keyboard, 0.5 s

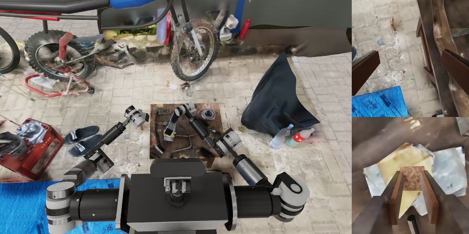R -37 1351 759, -22 97 8, 34 -1 94, 18. L -228 1272 806, 7 93 37, 98 0 -18, 70. Camera 1388, 1 84 55, 100 -1 0

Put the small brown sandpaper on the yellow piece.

R> z18 L> x1
